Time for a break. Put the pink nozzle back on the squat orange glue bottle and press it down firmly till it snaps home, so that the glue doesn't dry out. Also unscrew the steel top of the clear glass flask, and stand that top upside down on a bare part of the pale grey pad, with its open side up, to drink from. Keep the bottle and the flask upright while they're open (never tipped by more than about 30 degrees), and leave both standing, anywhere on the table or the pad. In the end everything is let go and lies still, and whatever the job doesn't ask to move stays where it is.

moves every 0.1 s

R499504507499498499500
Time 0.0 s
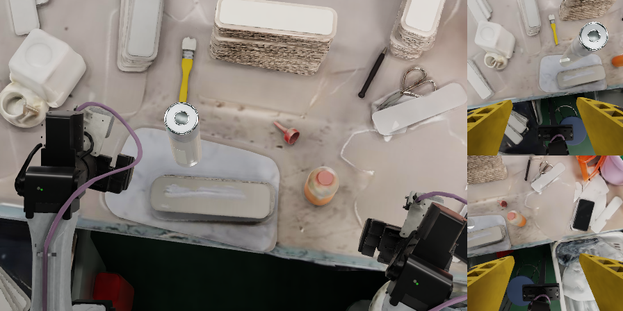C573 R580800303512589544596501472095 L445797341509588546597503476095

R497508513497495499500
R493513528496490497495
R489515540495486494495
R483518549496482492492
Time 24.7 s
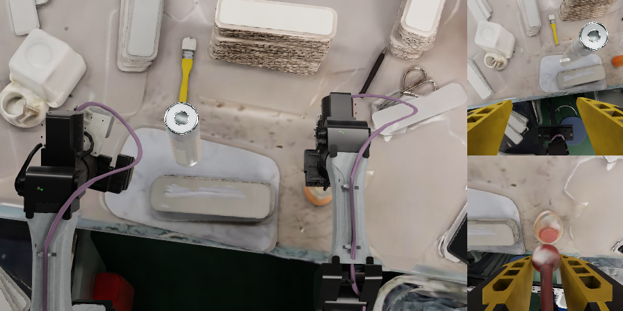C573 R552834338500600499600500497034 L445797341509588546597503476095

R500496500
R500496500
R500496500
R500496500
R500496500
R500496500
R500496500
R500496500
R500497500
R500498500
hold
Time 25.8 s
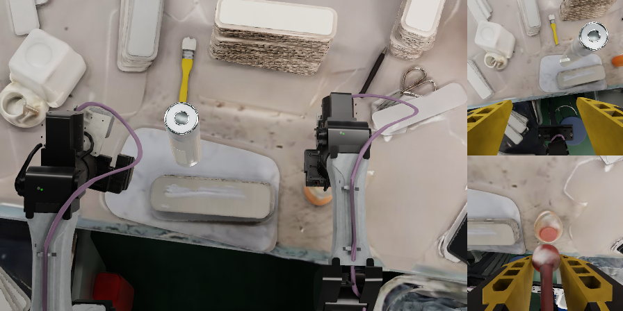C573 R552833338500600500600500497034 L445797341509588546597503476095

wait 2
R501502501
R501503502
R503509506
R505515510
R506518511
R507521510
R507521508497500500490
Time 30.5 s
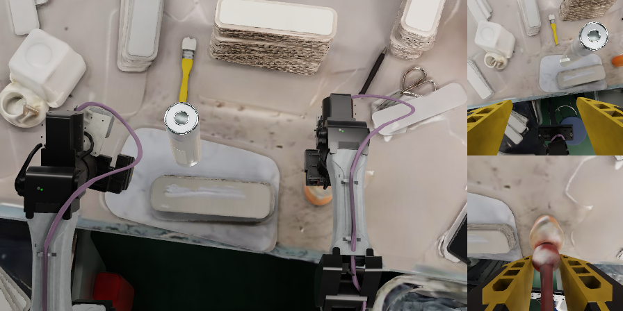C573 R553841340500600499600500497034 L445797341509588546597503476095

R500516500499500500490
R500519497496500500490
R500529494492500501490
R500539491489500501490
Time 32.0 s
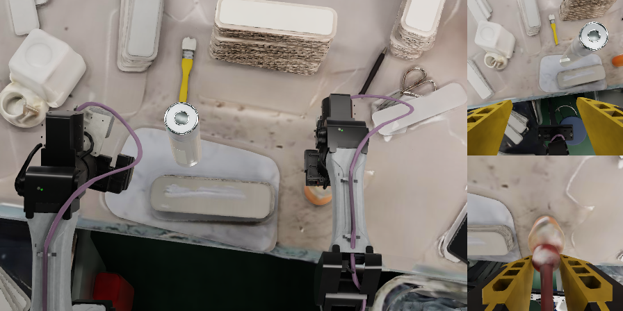C573 R553842341500600498600500497034 L445797341509588546597503476095

R500485500
R500487499
R500491499
R501494499
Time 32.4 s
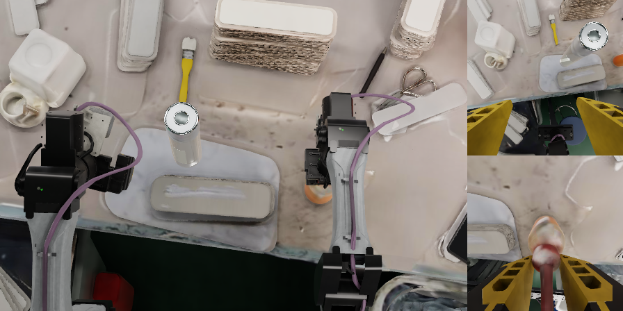C573 R553841341500600498600500497034 L445797341509588546597503476095

R501494500
R501494500
R501494500
R501494500
R501494500
R501494500
R500494500
R500494500
R500494500
R500494500
R500494500
R500494500
R499495500
R499495500
R500495500
R500495500
R500496500
R500496500
R500496500
R500496500
R500496500
R500496500
R500496500
R500496500
R500496500
R500496500
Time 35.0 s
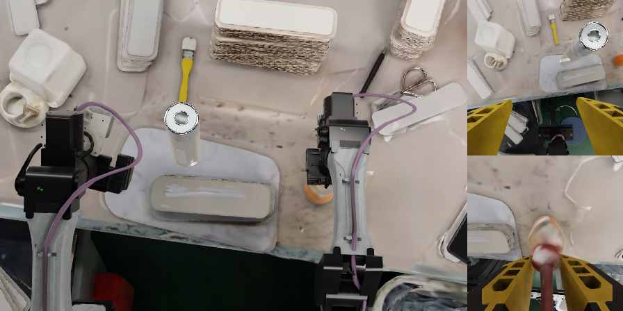C573 R553840341500600498600500497034 L445797341509588546597503476095

R500497500
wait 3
R500503500
R500506500
R500508500501500499490
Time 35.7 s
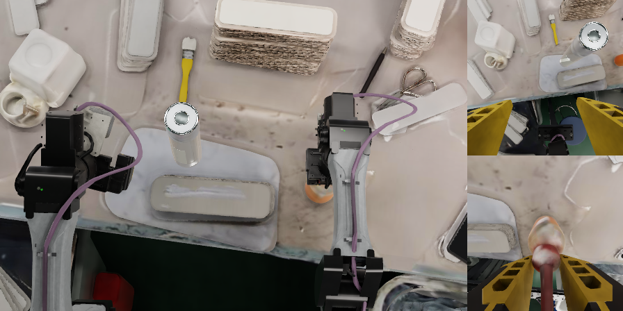C573 R553840340500600499600500497034 L445797341509588546597503476095

R500510500
R500509500502500499490
R500507502503500499490
R500505502
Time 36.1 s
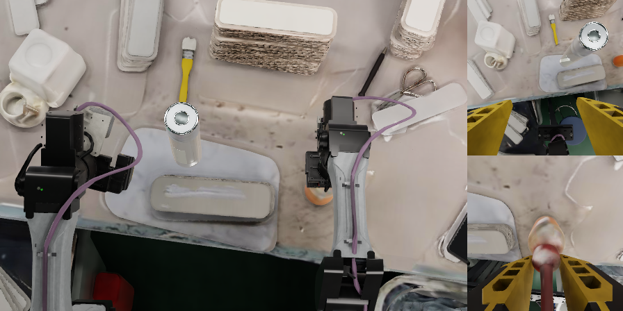C573 R553841340500600500600500497034 L445797341509588546597503476095

R500503502
R499504502
R499505500
R499506500500500499529
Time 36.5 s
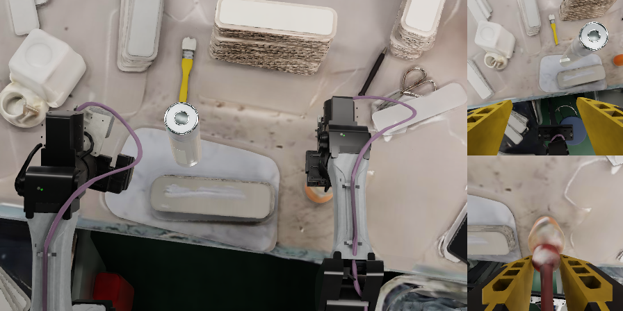C573 R553841340500600502600500497034 L445797341509588546597503476095

R499506499499500499529
R499505500500500500525
R499507499
R499509499
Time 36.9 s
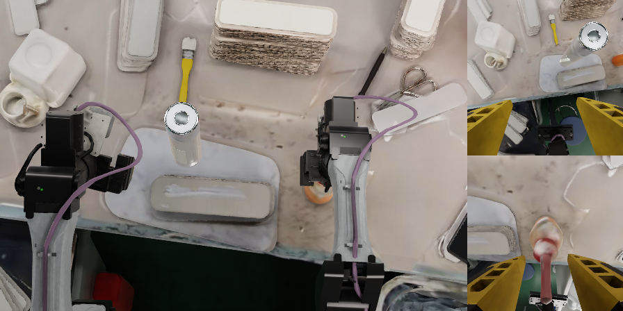C573 R553840341500600504600500497061 L445797341509588546597503476095

R499510499
R500506495499500499500 L505501500500504502500
R500501491500500499500 L509501500500509503500
R496492483504499500508 L517504503499518508500
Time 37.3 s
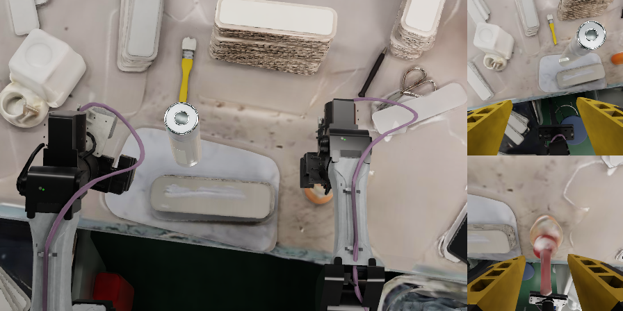C573 R553838339500600505600500497063 L447797341510589546596504472095

R491485477509499501508 L523507506498526512500
R479488473514496504507 L529509506497534515500
R468494474518495507500 L531509504497538517500
R456506479521492510500 L531507502498541518500
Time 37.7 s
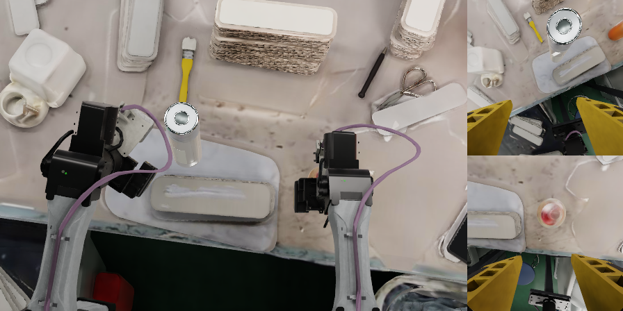C573 R551832328498599517600502499071 L456800342512591540583512446095

R449513484522490513500 L532506501499542518500
R449516491524491514505 L531506502499542518500
R449514497525491515505 L530508501499541518500
R450511506526490515506 L523507501499534515500
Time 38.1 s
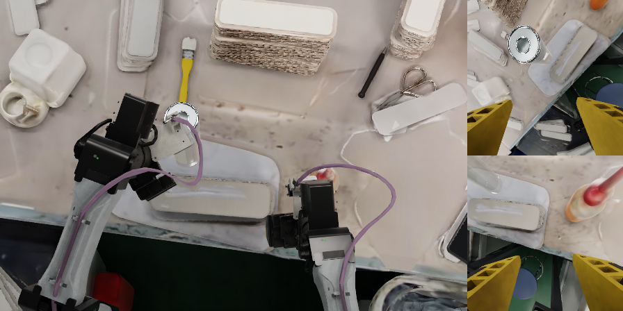C573 R535836317482591538598513515076 L470803343513594532546523414095

R451508513527489516500 L516505500499527512500
R453506523528487515500 L506502499499517508500
R454505529528485515500 L501500499499510505500
R456508538527484514505 L498500498499505504500
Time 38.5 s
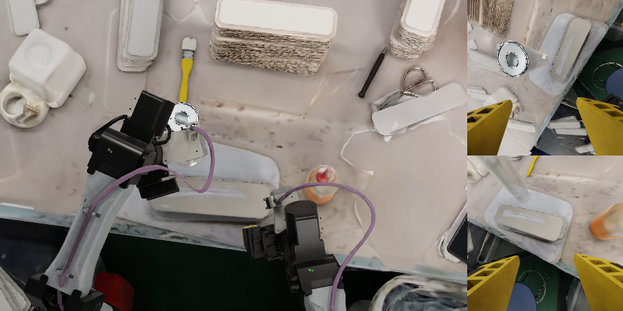C573 R523840319465577554593520531080 L473803343512595530529526408095

R457512544527482514505 L499501498499503503500
R457513547528480513506 L499501498499502502500
R456510546529479513500
R455500546533479514500 L500501499
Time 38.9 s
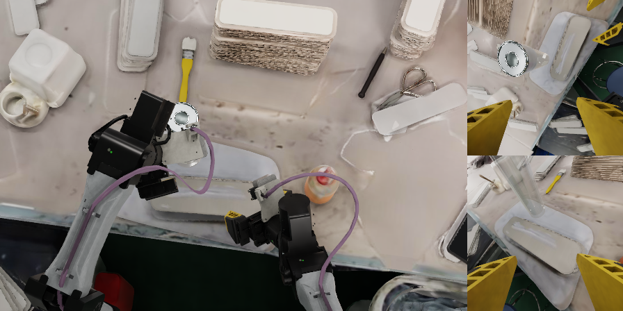C573 R513846331448559561584522550086 L472803343512595530527526407095

R455492546535478515500 L500502499
R455490544536478515505 L500502499
R455488541536478515505 L500502499
R459485538535479514505 L500501499
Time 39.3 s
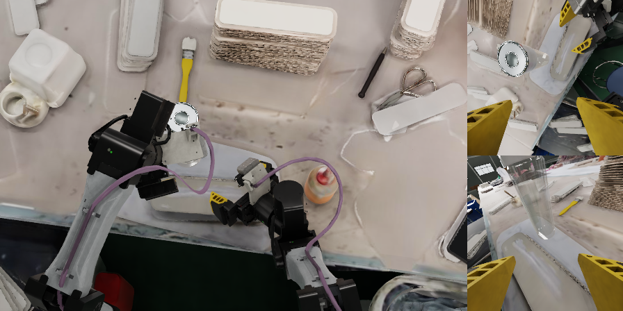C573 R502850345430536562570517569091 L472803343512595530527526407095

R462482532534481513500 L500501499
R470484519527485510500 L500501499
R477490508520488508500
R483495500513491505500
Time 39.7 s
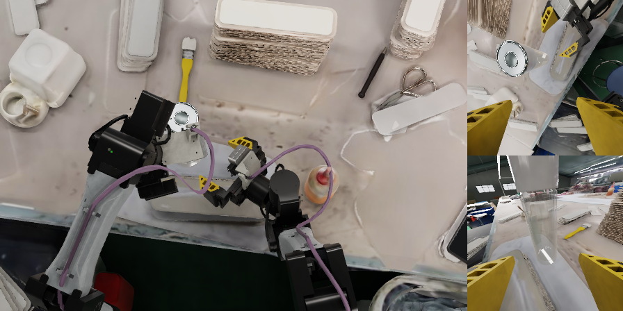C573 R496845354421514559560505580093 L472804342511595530527526407095

R487500498508494503500
R490506497504496502500
R491510497502497501500
R494511497501498501500 L499499499500499499500
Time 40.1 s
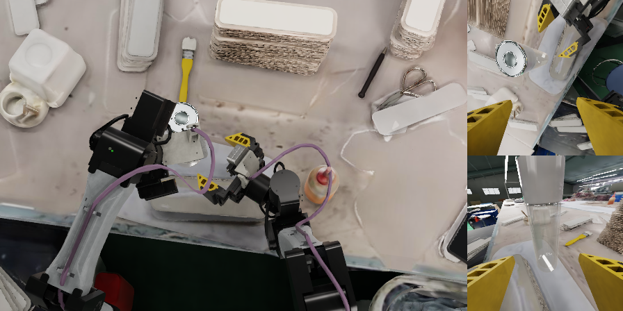C573 R495842354419510558558502581093 L472804342511595529526526407095

R498512497500500501500 L498498499501499498500
R498512497 L498498499
R498513497 L499498499
R497514497 L500498498
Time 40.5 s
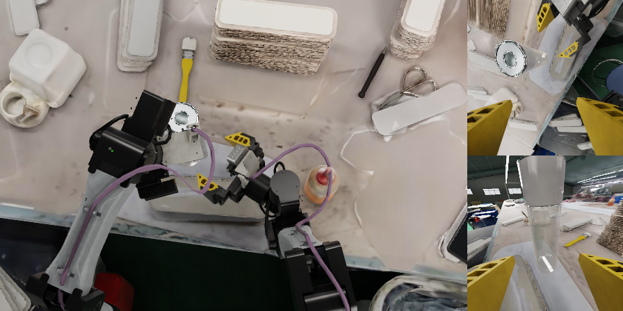C573 R495842354419509558558501582093 L472804342511595529526526407095

R497514497 L500498498
R498514497 L500498498
R497514497 L500498498
R497514497 L500498498
R497514497 L500498498
R497514497 L501498499
R497515497
R498515497
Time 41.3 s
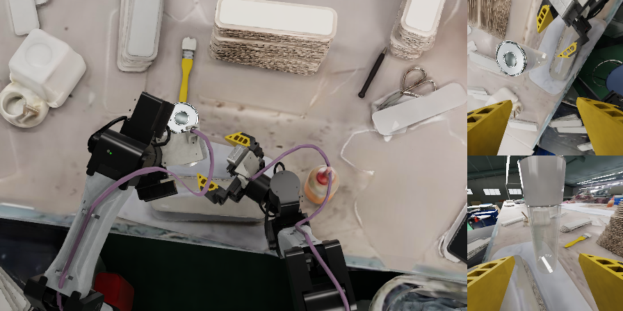C573 R495842354419508558558501582093 L472803342512595530526526407095

R498513496
R497509496
R497508497
R498509497
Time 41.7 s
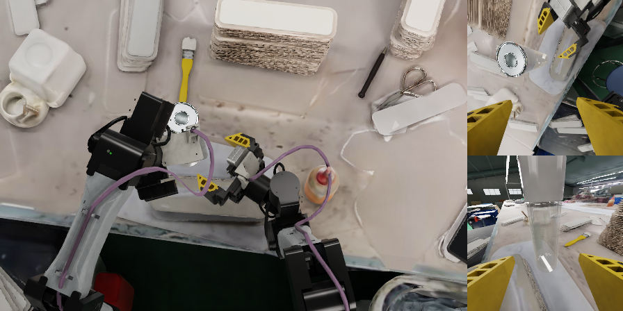C573 R495843354419508558558500582093 L473803342513595530526526407095

R497509496
R497509496
R497509496
R497509496
R497509496
R497509496
R497509496
R498509497
R499507499
R500503500
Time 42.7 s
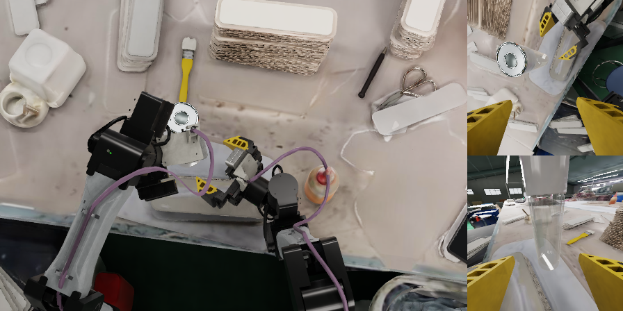C573 R494845353418509557557502582093 L473803342513595530526526407095

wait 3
R495501503
R490501506
R480505513499500499500
R474507521498501499500
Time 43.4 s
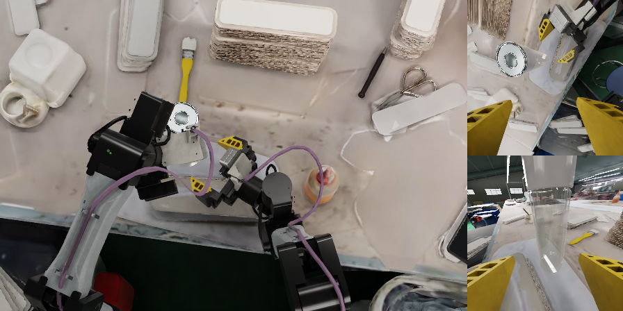C573 R490846354418510556556502583093 L473803342513595530526526407095

R470507526
R470508527497502499500
R476507524497502499500
R481505521498502500500
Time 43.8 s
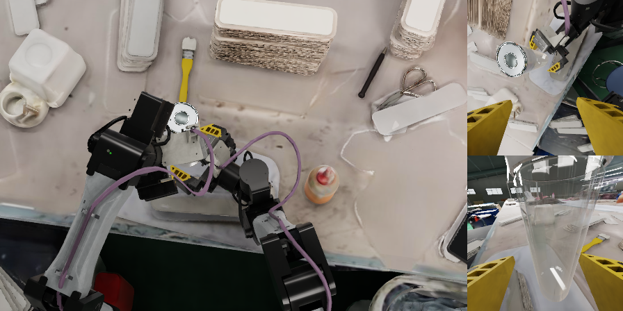C573 R479848361417510555556503583093 L473803342513595530526526407095

R489504516498502500500
R493503512
R497501508
R498499506
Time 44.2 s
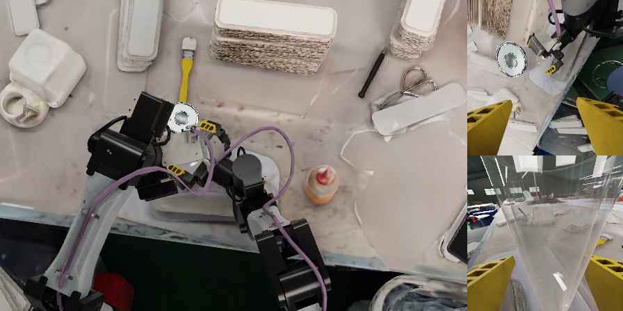C573 R477850363418510556557504582093 L473803342513595530526526407095

R499499505
R499499505
R499500504499501499460
R499500503500501499460
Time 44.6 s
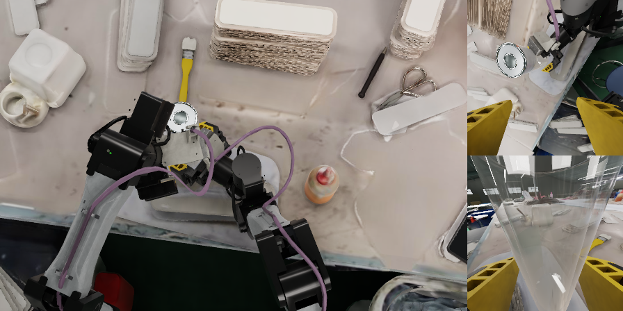C573 R477849364419511557558503582075 L473803342513595530526526407095

R499500503499500499460
R498500501499499500460
R498500501499499500460
R498500501500499500460
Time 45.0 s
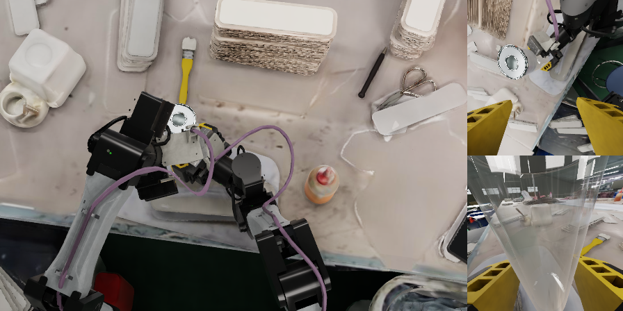C573 R477849365419511558558504581065 L473803342513595530527526407095

R498499499502499499490
R498498497504499498490
R497495493509499496490
R496492489513499495490
R495488486517499494490
R494485484519499493490
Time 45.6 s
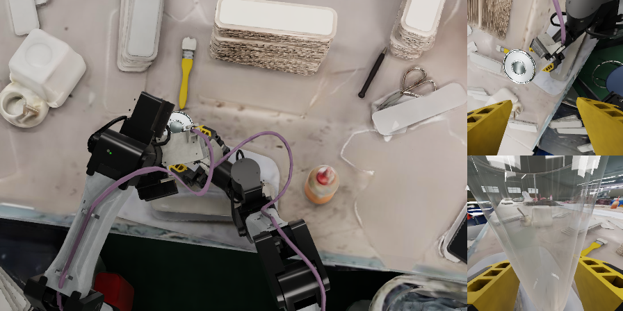C573 R477849363419508558558496581065 L473803342513595530527526407095

R493485483520499492490
R493484484520499491490
R494485485518499492490
R495486486516499493490
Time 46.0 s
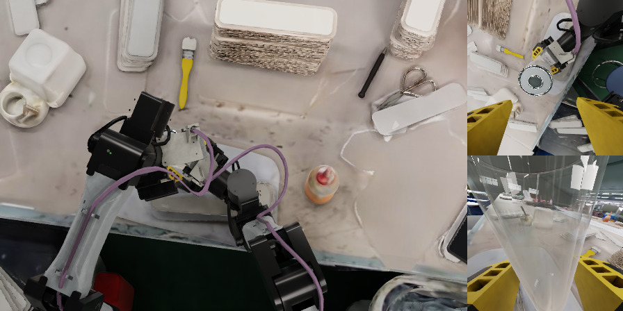C573 R475848360420505560558479579065 L473803342513595530527526407095

R496486490512499495490
R498486492509498497490
R499487495507498498490
R499486495505499499490
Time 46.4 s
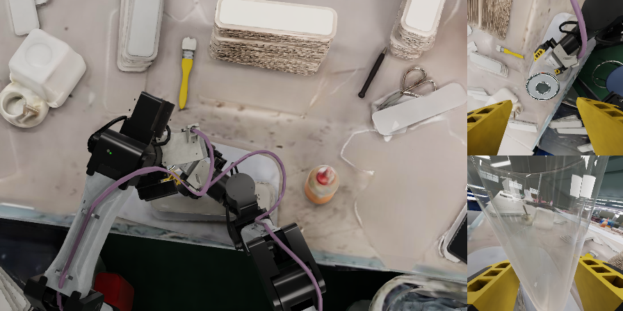C573 R475848358420504560557472577065 L473803342513595530527526407095

R501490497504499499490
R502493499502499499490
R502493499
R502493499
R502493499
R502493499
R502493499
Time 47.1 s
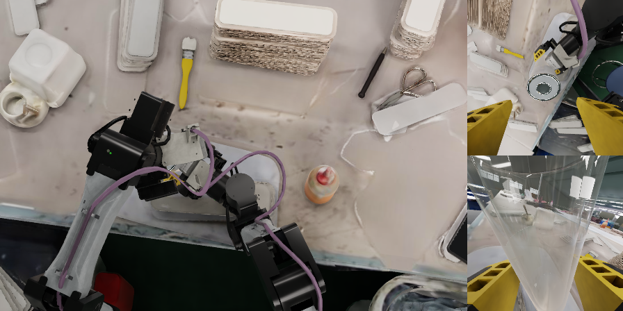C573 R475848358420504559556471577065 L473803342513595530527526407095

R502493499
R501493499
R500494499
R500494500
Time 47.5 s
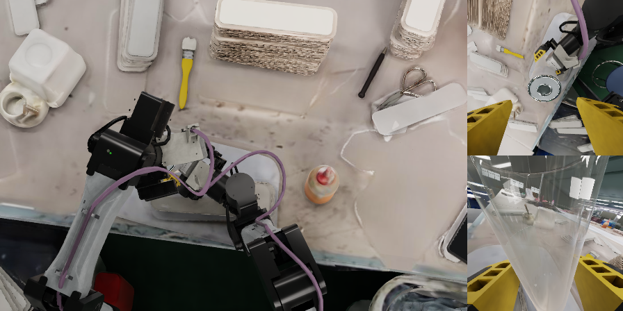C573 R474848357419505559555470578065 L473803342513595530527526407095

R500494500
R500493500
R500494500
R500494500
R500494500
R500494500
R500494501
R500494501
R500494501
R500494500
R500494500
R500494500
R500494501
R500494501
R500494501
R500494501
R500494501 L499505501
R500494501 L498509502
R500494501 L496515504
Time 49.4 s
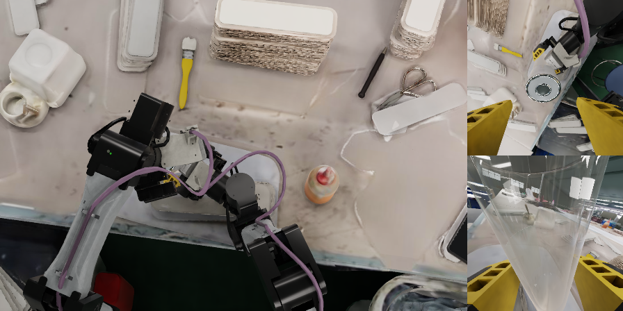C573 R474848357419505558555470578065 L472805341512595529527525407095

R500494501 L494518507502500499500
R500494501 L497522510503501498500
R500494501 L502525513504502498500
R500494501 L507521515504503498500
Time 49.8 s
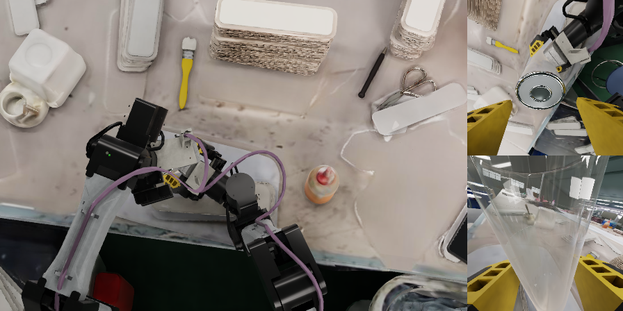C573 R474848357419505558554470578065 L469813342511595528529524407095

R500495501 L508517515504503498500
R500495501 L507509513504503498500
R500495501 L506505510503503499500
R500495501 L505502507502503499500
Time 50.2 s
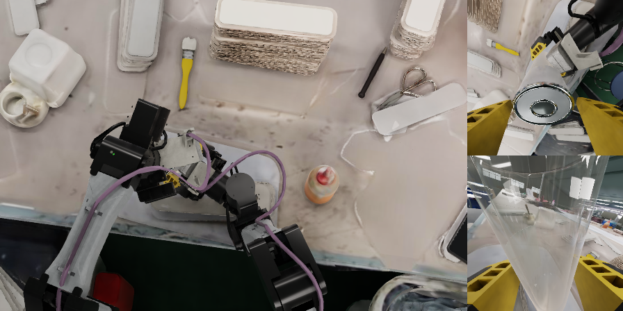C573 R474848357419505558554470578065 L470817345512595530529526408095

R500494501 L504501505
R500495501 L503502503
R500495501 L503502503
R500495501 L503502503500502500460
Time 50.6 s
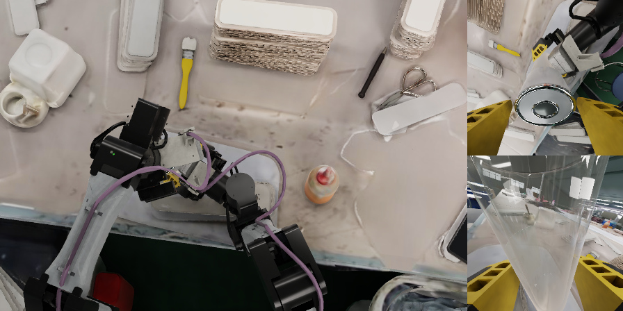C573 R474848357419505558554470578065 L471817345513594531529526408085

R500495501 L503502502500502500460
R500495501 L503502502500502500460
R500495501 L502502503500502500460
R500495501 L502502503500502500460
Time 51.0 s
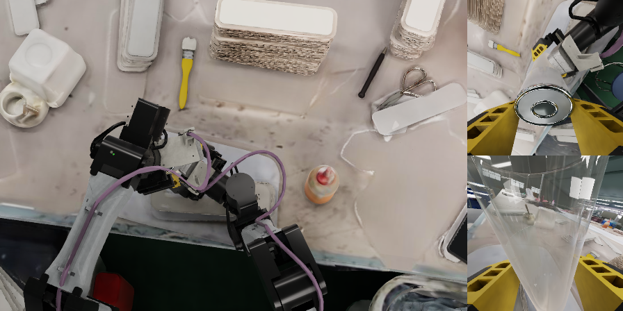C573 R474848357419505558555470578065 L471817345513594531529526408066

R500495501 L502502503500502500460
R500495501 L502502503499495498490
R500495501 L502501503498489496490
R500495501 L502501502496473490490
R500495501 L502500502494457485490
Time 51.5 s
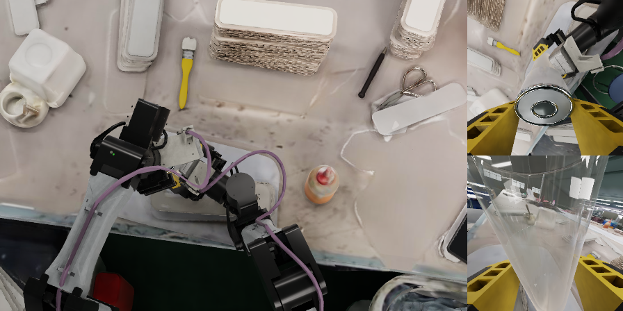C573 R474848357419505558554471579065 L471817345513594530533525409066

R500495501 L502500503492445481490
R500495502 L502499504492438479490
R501495503 L502498505492435478490
R501496502 L501498506492435479490
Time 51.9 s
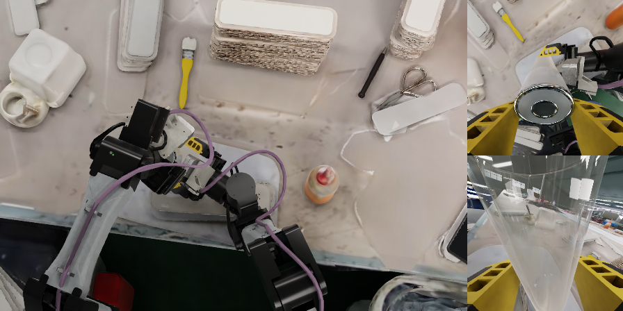C573 R474847357418505558554470579065 L471817345514595529581506442066

R500496502 L500497506492435480490
R500497501 L499497506492436480490
R500497501 L498493505492438481490
R500497501 L496489504493439483490
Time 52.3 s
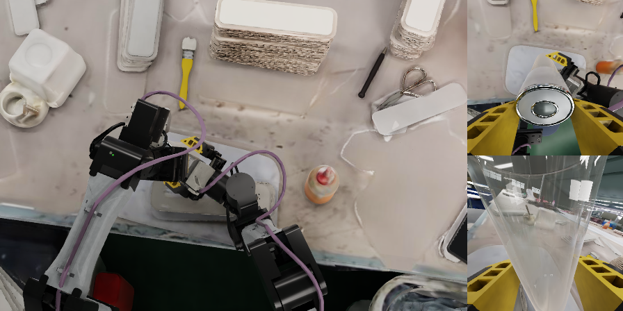C573 R474847357419505558554470578065 L471816345516595528599485497066

R500497501 L495485503493443484490
L494483502494446486490
L492481501495457490490
L491480500496466493490
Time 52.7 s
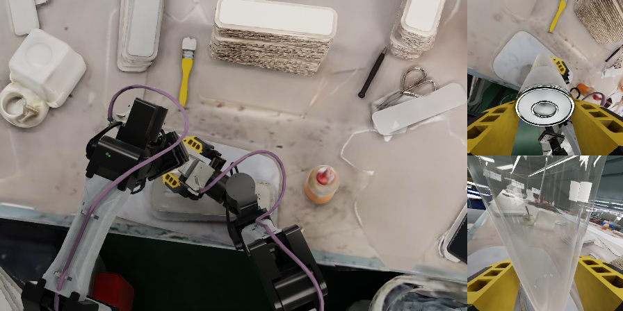C573 R474846357419504558554469578065 L471812344517595527588473539066

L490479499497478498490
L490480499498486501490
L490485500498491503490
L491491501497494505490
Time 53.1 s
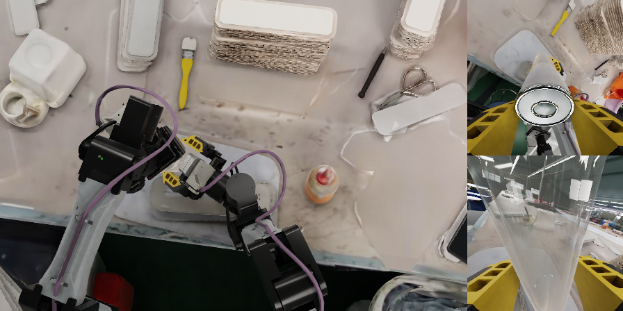C573 R474846357419504559555471578065 L470805342518594529579469553066

L491497502497496505490
R500502500 L492500502497497505490
R500503500 L493502501498498504490
R500503500 L495502502499498504490
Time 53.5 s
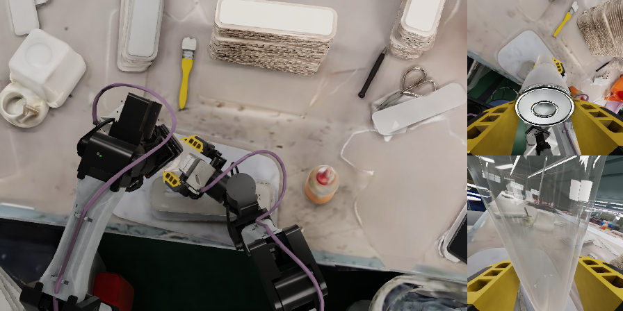C573 R474846357419503559555470578065 L469803342516595527578471555066

R499503500 L496501502500499504490
R500504500 L496500502501500505490
R500503500 L497500502501500505490
R500503500 L497500502501500504490
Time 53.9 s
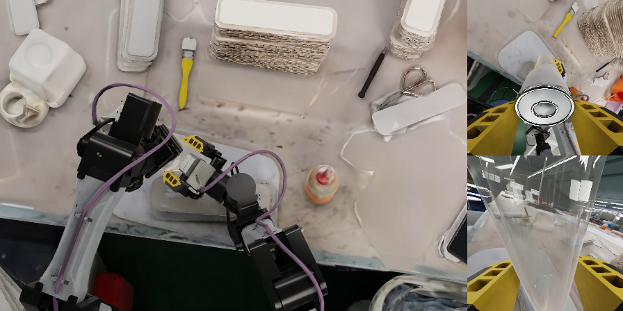C573 R475846358419503559556470578065 L468803342516595527578471556066

R499503500 L496500502501499504490
R499503500 L496500502501499504490
R499503500 L497500502501500504490
R499503500 L497500502501500504490
R499503500 L497500502501500504490
R499503500 L497500502501500504490
R499503500 L497500502501499504490
R499503500 L497500502501499504490
R499502500 L497500502
